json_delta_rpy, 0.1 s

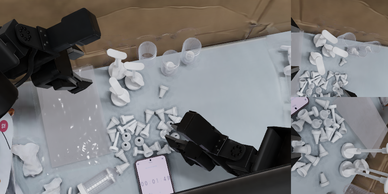R 260 -47 50, 48 48 -74, 71 -71 0, 21. L 409 119 193, 4 -42 -91, -100 -9 0, 54. Camera 160 45 921, 22 -5 -97, -22 -98 0

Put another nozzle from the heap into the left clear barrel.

{"right": {"position": {"x": 0.0, "y": 0.1, "z": -5.6}}, "left": {"grip": 0.51}}
